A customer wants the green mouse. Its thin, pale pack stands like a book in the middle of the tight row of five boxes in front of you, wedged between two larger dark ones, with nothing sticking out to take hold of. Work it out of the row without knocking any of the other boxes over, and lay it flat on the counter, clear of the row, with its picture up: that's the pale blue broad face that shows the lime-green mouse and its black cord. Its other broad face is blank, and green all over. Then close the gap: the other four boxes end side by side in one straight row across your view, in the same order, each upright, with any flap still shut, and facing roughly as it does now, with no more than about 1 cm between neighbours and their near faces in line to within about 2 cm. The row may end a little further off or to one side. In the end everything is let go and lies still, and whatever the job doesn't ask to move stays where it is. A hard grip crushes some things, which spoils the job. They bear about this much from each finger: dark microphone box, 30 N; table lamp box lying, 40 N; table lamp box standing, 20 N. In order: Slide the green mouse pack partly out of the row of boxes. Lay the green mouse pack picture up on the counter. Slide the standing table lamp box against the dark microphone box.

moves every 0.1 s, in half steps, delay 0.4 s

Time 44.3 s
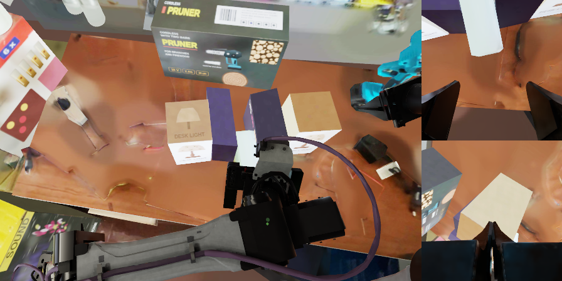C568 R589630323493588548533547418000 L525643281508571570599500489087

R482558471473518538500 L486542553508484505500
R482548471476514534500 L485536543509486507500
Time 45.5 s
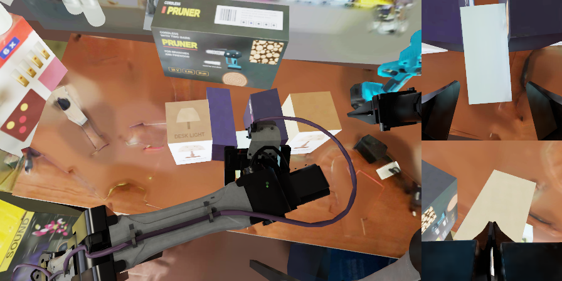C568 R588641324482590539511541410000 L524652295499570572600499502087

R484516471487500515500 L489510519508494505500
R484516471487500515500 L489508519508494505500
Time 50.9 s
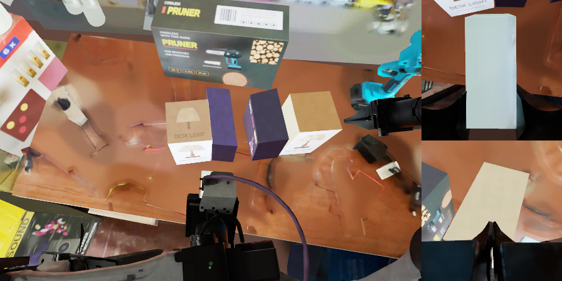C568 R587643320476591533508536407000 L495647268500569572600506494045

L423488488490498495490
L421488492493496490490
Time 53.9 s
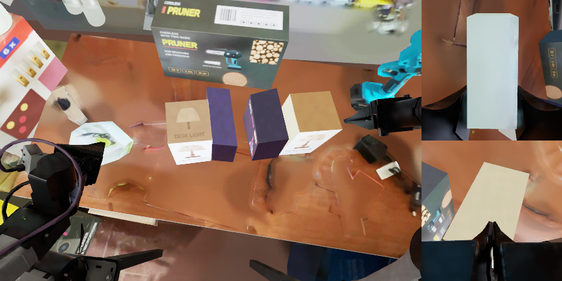C568 R587643320476591533508536407000 L424658312482551584537424554045

L521456563537496461490
L520466551534500467490
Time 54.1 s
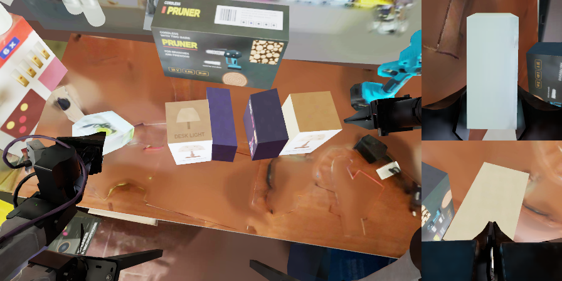C568 R587643320476591533508536407000 L424659319481548586523417551045

L518474553532500470490
L517474543528502476490
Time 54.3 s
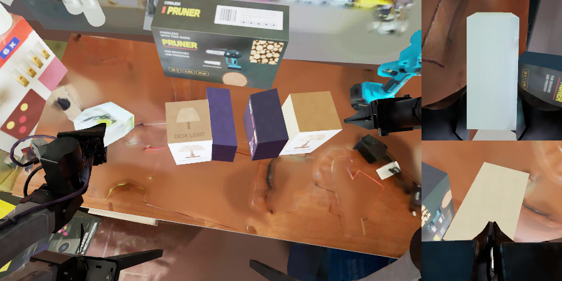C568 R587643320476591533508536407000 L424660325480545587511413548045

L520478529523506482490
L519484517517510489490
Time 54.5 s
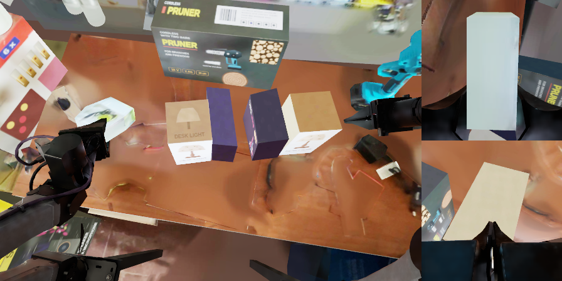C568 R587643320476591533508536407000 L424661328480543588504411545045

L519488513515510491490
L519492509514512493490
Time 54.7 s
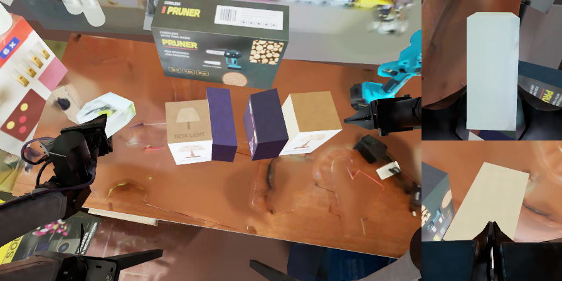C568 R587643320476591533508536407000 L424662332480540589498409541045

L520496504512512495490
L520500503508512495490
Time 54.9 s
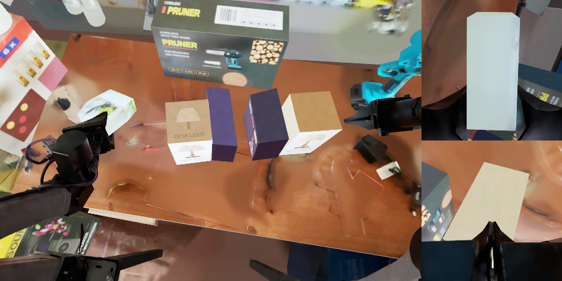C568 R587643320476591533508536407000 L424663333480539590496408539045

L518504499506512498490
L518504497504512498490
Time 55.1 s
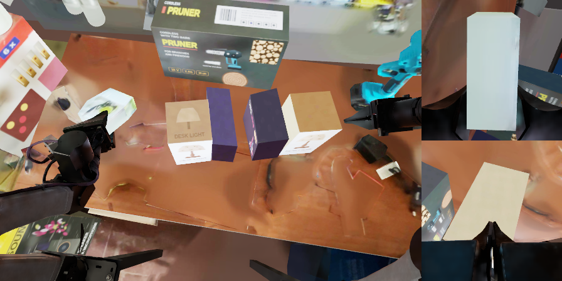C568 R587643320476591533508536407000 L424663334480537591494407537045

L518502495504512498490
L518502493502512498490
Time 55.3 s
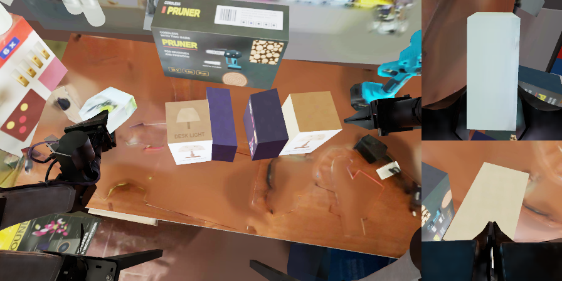C568 R587643320476591533508536407000 L424664335480536591494407535045

L518502493502512498490
L517502491500512498490
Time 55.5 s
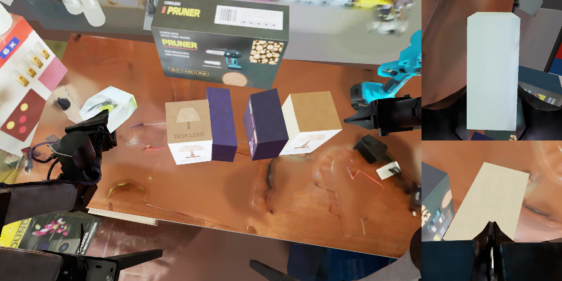C568 R587643320476591533508536407000 L424664336480535592494406534045

L517500491500512498490
L517500491500512498490
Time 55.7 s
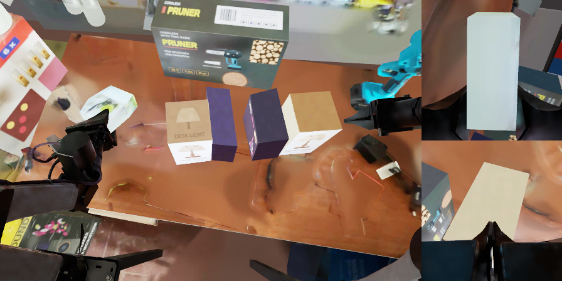C568 R587643320476591533508536407000 L424664336480534592494406534045

L517500491500512498490
L517500491500512498490
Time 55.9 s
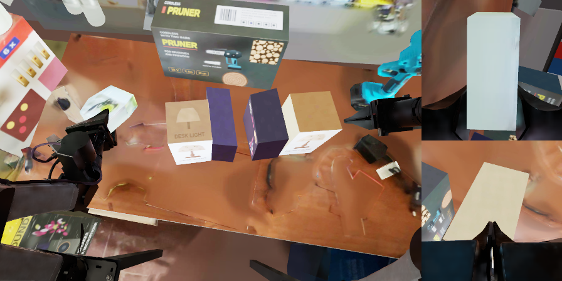C568 R587643320476591533508536407000 L424664336480534592493406534045

L517500491500512498490
L517502491500512498490
L515500491500512498490
L515500491500510500490
L515500491500510500490
L515502491500510500490
L515500491500510500490
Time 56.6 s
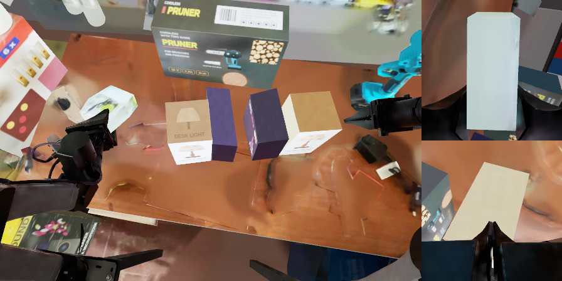C568 R587643320476591533508536407000 L424664336480534592493406534045

R495528508502500500540 L515500491500510500540
R489556515502500500540 L515502491500510500540
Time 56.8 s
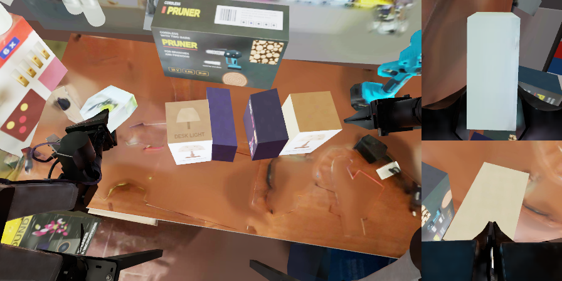C568 R587643320476591533508536407000 L424664336480534592493406534045

R483584519500500500540 L515500491500510500538
R485568515500500500531 L514492495504508500506
R484570525502500500525 L512490495506506500500
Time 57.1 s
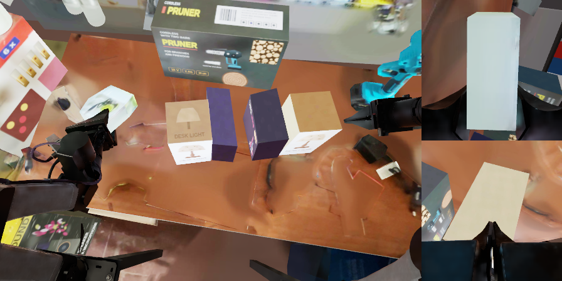C568 R587643321476591534508536407012 L424664336481534592493406534048

R484584529502500498511 L510488497506506500500
R480606528 L510486497506506500500
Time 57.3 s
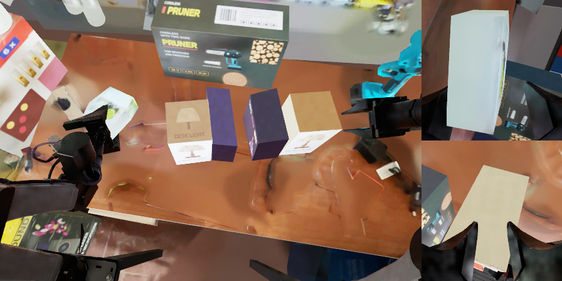C568 R586648321476591533507535407044 L425666335482537591494407536085

R483594519 L510486499508506499500
R473596518 L510486499508506499500
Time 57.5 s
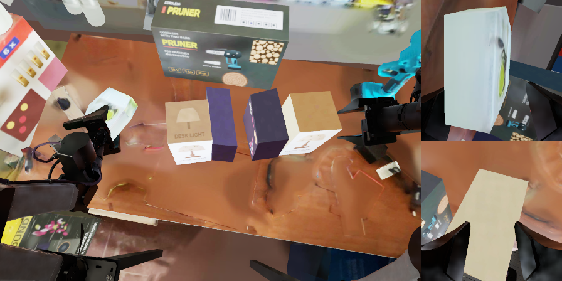C568 R585651322476591534508537407068 L425666335482537591494407536087

R463594519 L510484499508506499500
R467580512 L510482499508506499500
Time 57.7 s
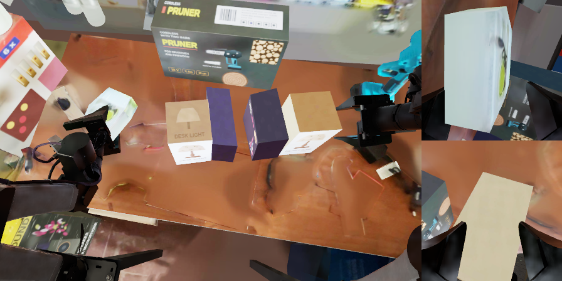C568 R583655324476590535508538408069 L425666335483537591494407537087

R462564507 L512484479492506497500
R462548501494504498500 L517488459475506494500
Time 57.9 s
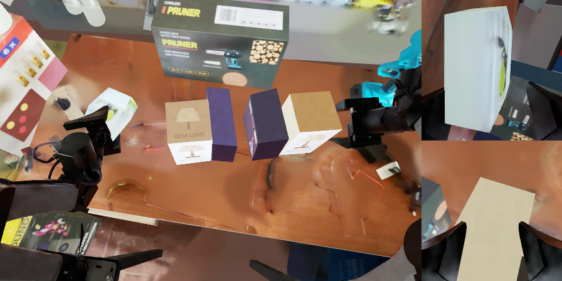C568 R582660325476590535508538408069 L425666335483537591494407537087

R454542495494504500500 L523484438468508496500
R443536490494502500500 L527484430466508497500
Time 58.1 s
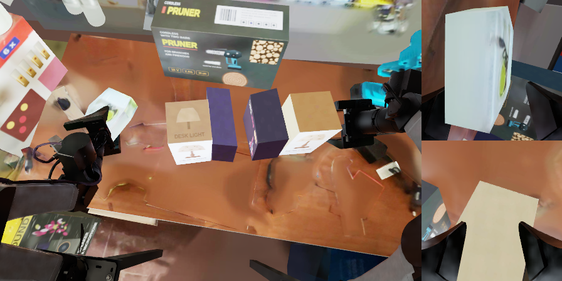C568 R578664326476590535509538408069 L425667335483538591494407537087

R443528490 L536486421460514503500
R445518492 L538482417457518509500
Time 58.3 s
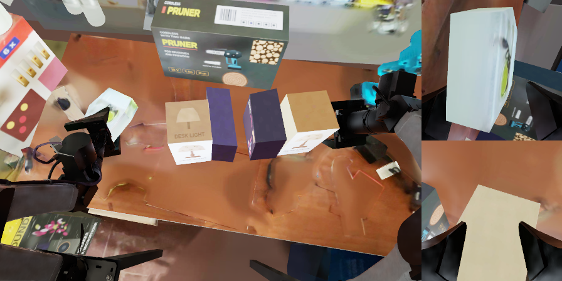C568 R576666327476590536508539408069 L425668332483544588494410543087

R464508495 L528478440471514508500
R469502494 L523460454475512508500
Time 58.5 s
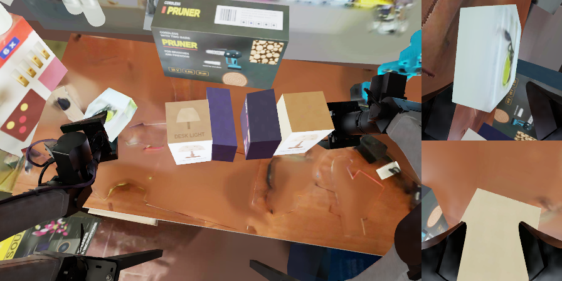C568 R572668327476591534508537407069 L425665327484550585494413550087

R471500494 L517448461475512510500
R463500493 L520418466477516510500
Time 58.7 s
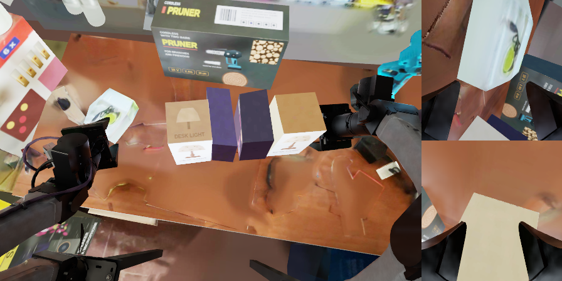C568 R567670326475591533508535407069 L428664321486559580498419559087

R465500493 L516424475486514507500
R467500492 L512460475490512505500
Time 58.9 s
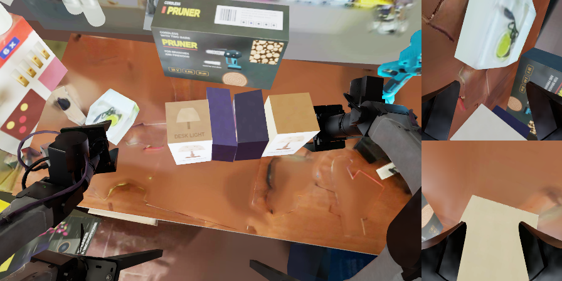C568 R565670326476591533508535407069 L429663318486564576501424565087

R473500492 L510496473490510505500
R475500490 L513498483496508502500
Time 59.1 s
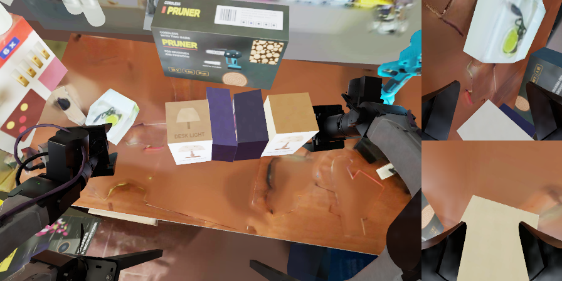C568 R565670326478592533508536407069 L430657317486568572503428569087

R475500490 L516486493502508500500
R505492490 L516480499506508500500
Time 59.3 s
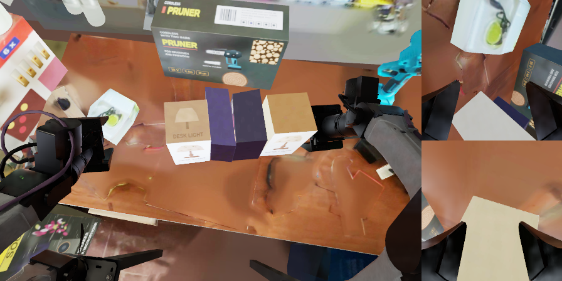C568 R564670326479592533507536407069 L430652316486569571505429571087

R535486487 L514478503508506497500
R535486487 L514476503508506497500
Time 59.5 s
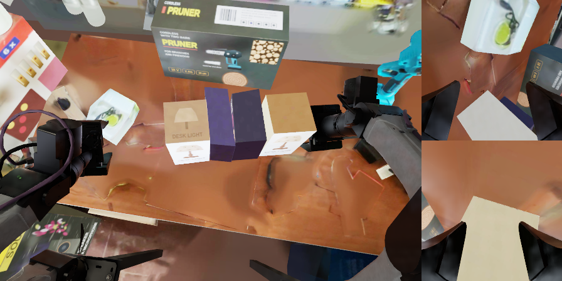C568 R564670326479592533507536407069 L430654314486572567507433574087

R543462485 L514476505508506497500
R541442479500494502500 L514476505508506497500
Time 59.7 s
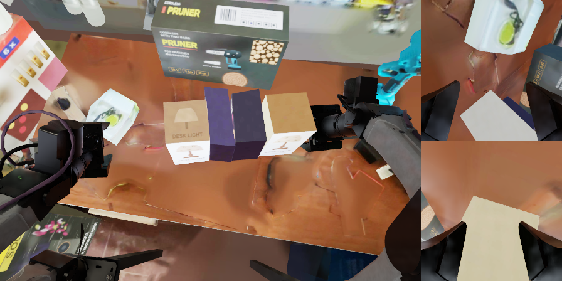C568 R564670326479592534507536407069 L430655313486573567507433574087

R534428475500492500500 L514476505510506497500
R522442476502492500500 L515476507510506497500
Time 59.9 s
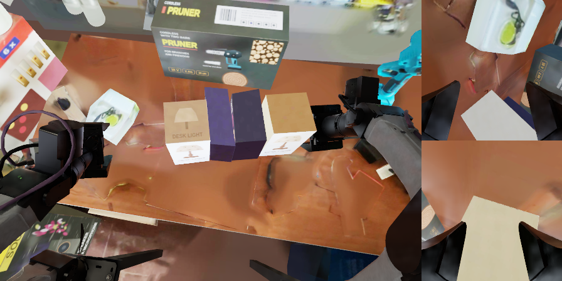C568 R566670326478591534506536407069 L430655313486573567507434574087

R512450473500492500500 L515474507510506497500
R506458471496492502500 L517474507510506497500
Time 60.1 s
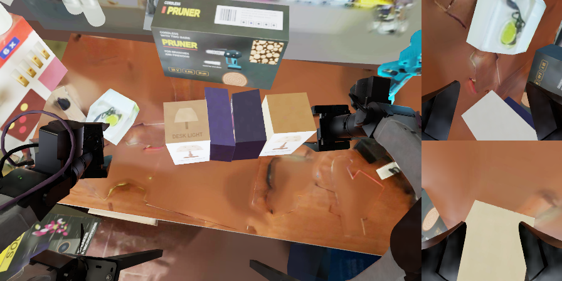C568 R570668326478591534505536407069 L430655313486573566507434575087

R506458473496492502500 L515476507510506497500
R508458477498494502500 L515476507510506497500
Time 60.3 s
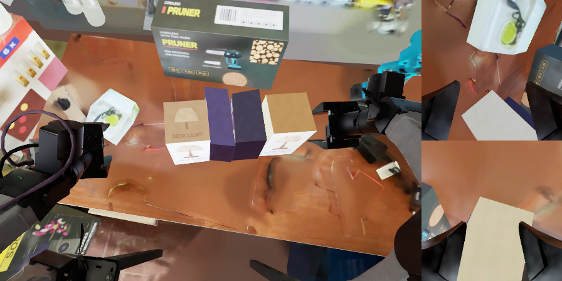C568 R574662326479591536505538408069 L430655313486573566507434575087

R506464477 L515476507510506497500
R504468478 L515476507510506497500
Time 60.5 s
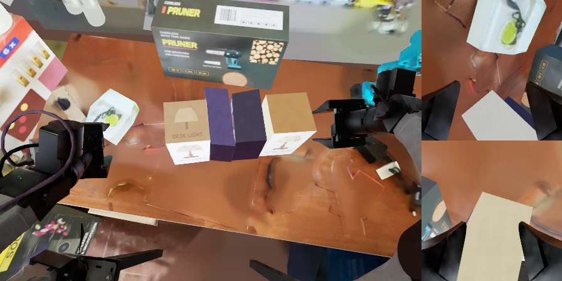C568 R574660325478591535506537407069 L430655313486573566507434575087

R504468480 L515476507510506497500
R505468482 L515476507510506497500
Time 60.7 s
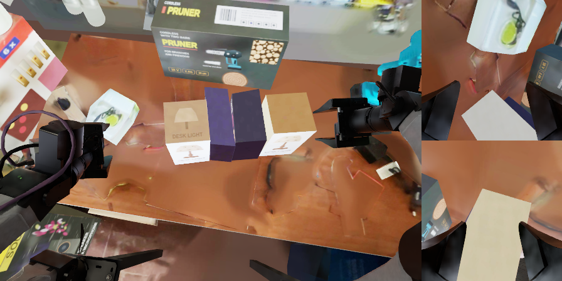C568 R575657324478591535506537407069 L430655313486573566507434575087

R505468482 L511476507508506497500
R503468484 L509482507508504497500
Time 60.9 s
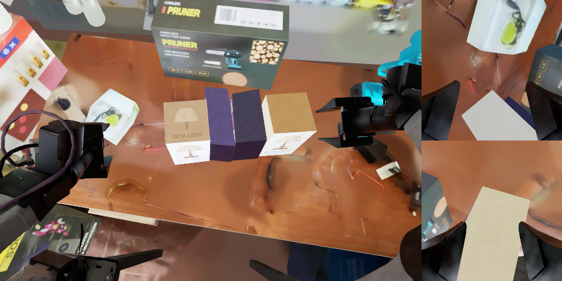C568 R576655324477591534506536407069 L430655313486573566507434575087

R501474484 L507484508506502498500
R499480486 L505484508506502498500
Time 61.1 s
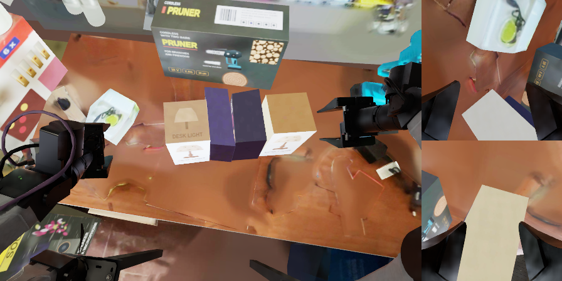C568 R576654323477591534506536407069 L431654313487573567508433574087

R499484486 L505484508506502498500
R499486488 L505484508506502498500
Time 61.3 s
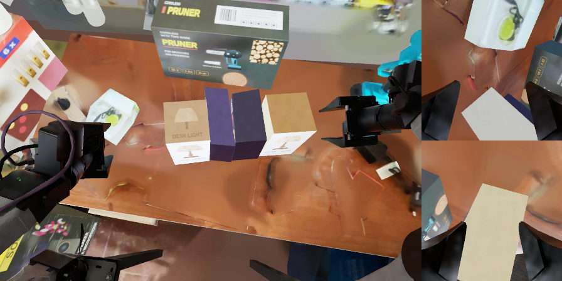C568 R577653323477591534506536407069 L431654313487573568509433574087

R499486488 L505484508506500498500
R499486490 L505484508506500498500
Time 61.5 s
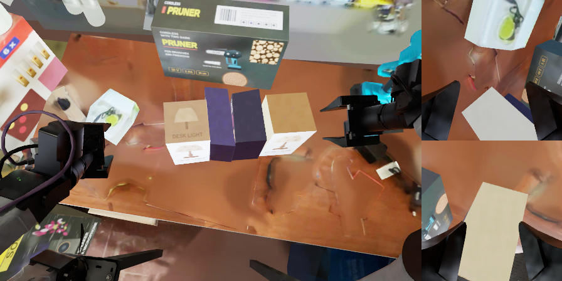C568 R577652322477591533506536407069 L431654312487573568509433574087

R499486490 L503484508506500500500
R499486490 L503486508506500500500
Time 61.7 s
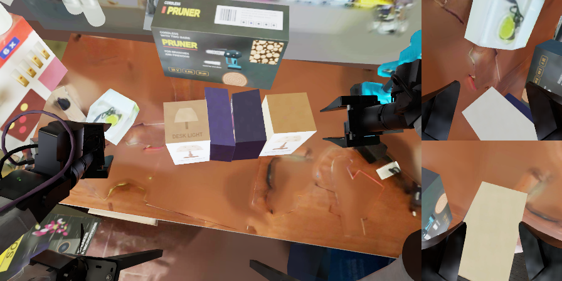C568 R577652322477591533506535407069 L431654312488573568509433574087

R499486490 L503486508506500500500
R499486490 L503486508506500498500
R499486490 L503484508506500498500
R500490494 L503486508506500500500
R500496496 L503486508
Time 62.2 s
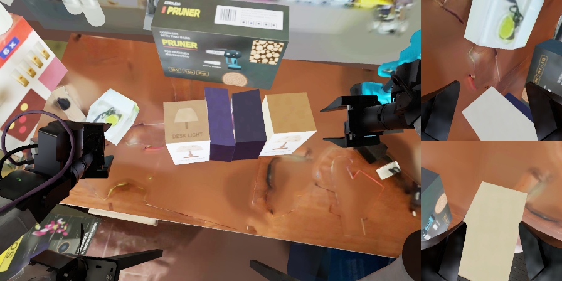C568 R577652322477591533507535407069 L431654312488573568509433574087

L503486508
L503486508
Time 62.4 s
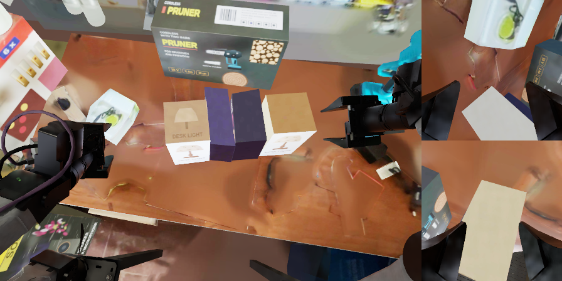C568 R577651321476591534507536407069 L431653312488573568509433574087

L503486508
L503486508
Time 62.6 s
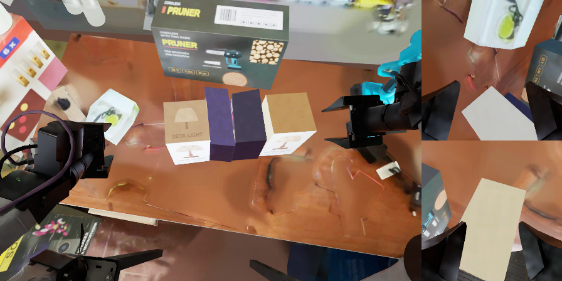C568 R577650321476591534508536407069 L431653312488572568509433573087

L503488508
L501488508
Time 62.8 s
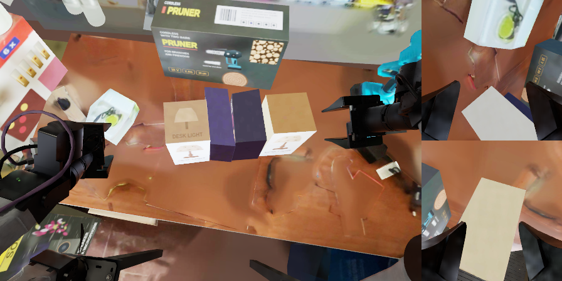C568 R577650321476591534508536407069 L432653313488572568509433573087

L498492506
L498496504
L498496504
L498496504
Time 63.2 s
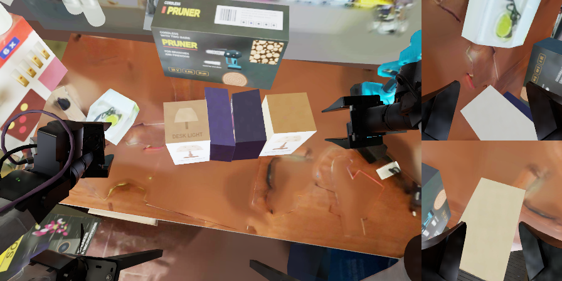C568 R577650321476591534508536407069 L432652313489572569509432573087

L498496504
L498496504
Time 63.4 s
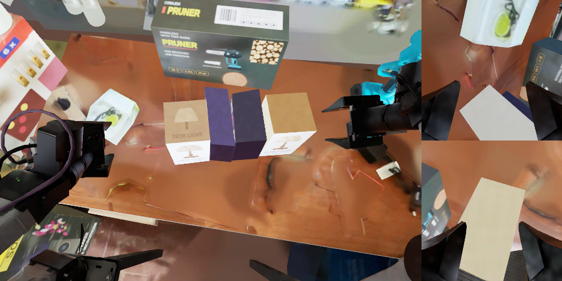C568 R577650321476591534508536407069 L432652313489572569509432572087

L498496504
L498498504
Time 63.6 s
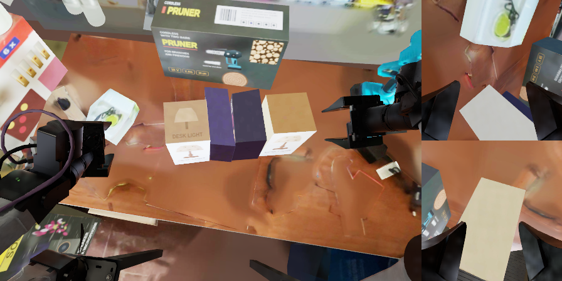C568 R577650321476591534508536407069 L432652313489572569509432572087

L498498502
L498498502
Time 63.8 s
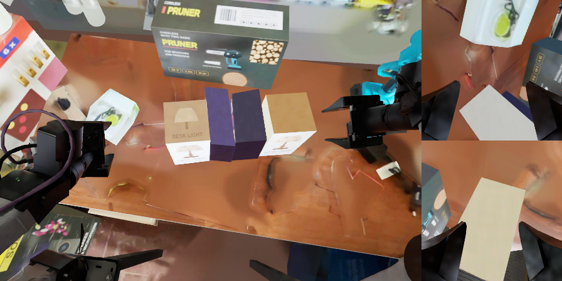C568 R577650321476591534508536407069 L432652313489571569509432572087

L496498502
L496498502
